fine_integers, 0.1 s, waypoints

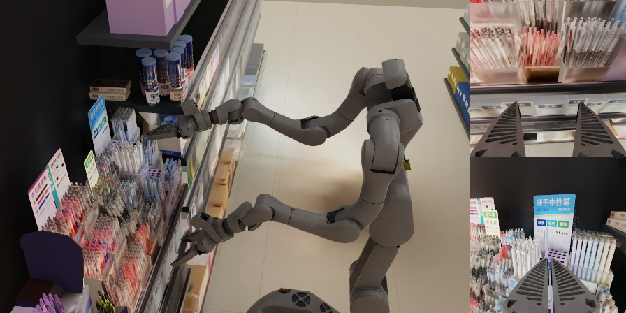R 695 -59 335, 91 36 -21, 37 -93 2, 4. L 524 224 24, 76 -1 -65, -2 -100 -1, 119. Base. Camera 89 1535 1385, 14 -81 -56, -99 -17 0
69515,-5941,33503,-22351,-4519,-18159,450,52448,22391,2404,28529,-321,13108,11862,0,0,0

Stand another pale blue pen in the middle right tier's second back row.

70186,-5802,31214,-22415,-4522,-18060,0,52462,22394,2367,28533,-320,13101,11857,-56,-51,-1
